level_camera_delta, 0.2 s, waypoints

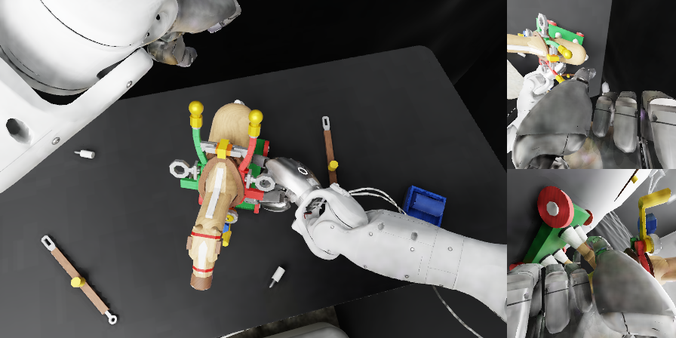R -28 659 207, -83 56 3, -4 0 -100, 29, tips -41 -81 194, -38 -117 194, -18 -80 94, 2 -81 88, 23 -81 82. L -69 341 299, -20 90 38, 60 -19 78, 32, tips -41 80 195, -40 119 195, -17 77 97, 3 78 91, 24 78 85. Camera 727, 0 94 34, 100 0 0

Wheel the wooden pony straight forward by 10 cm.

R500500500500500500505t500501500i500499500l500500500 L500500500500500500501t500500500l500500500
